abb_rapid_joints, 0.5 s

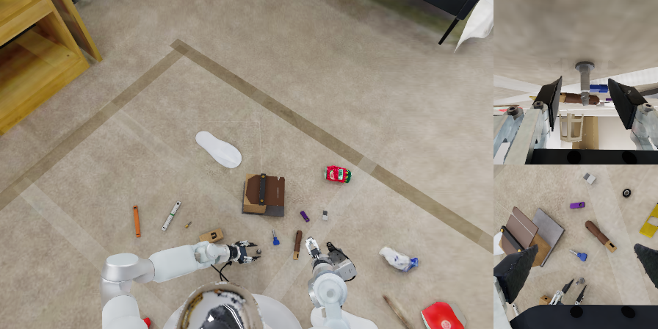R joints -95 70 42 136 96 -18 65, 321 -312 283, 56 -9 -82, -75 -48 -46, 95. L joints 19 -67 71 -65 141 2 -10, 360 -107 25, 16 -74 -65, 98 20 0, 49. Camera 80 -30 1531, 43 -2 -90, -1 -100 2
T_ROB_R: MoveAbsJ [-94.6,70.1,42.0,136.2,95.8,-18.2,65.4], vmax, fine, tool0;
T_ROB_R: g_MoveTo 95.4;
T_ROB_L: MoveAbsJ [19.4,-66.8,71.1,-65.5,141.0,1.8,-10.1], vmax, fine, tool0;
T_ROB_L: g_MoveTo 48.7;

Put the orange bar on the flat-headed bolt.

T_ROB_L: MoveAbsJ [17.3,-59.7,66.6,-77.4,134.6,-0.9,-8.3], vmax, fine, tool0;
T_ROB_L: g_MoveTo 39.8;
